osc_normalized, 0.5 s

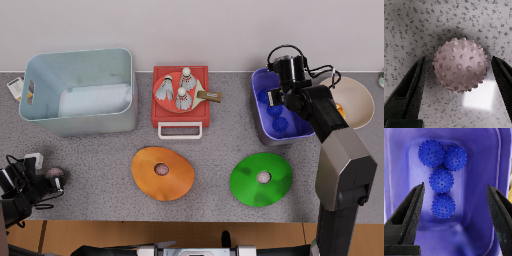R 505 -265 173, 55 -17 -82, 12 -95 28, 65. L 275 454 30, 51 7 -86, 15 -99 1, 75. Camera 121 6 873, 36 0 -93, 0 -100 0

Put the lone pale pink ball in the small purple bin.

[0.000, 0.000, 0.000, 0.000, 0.000, 0.000, -0.40, 0.006, 0.009, 0.001, 0.006, -0.003, 0.003, 0.37]
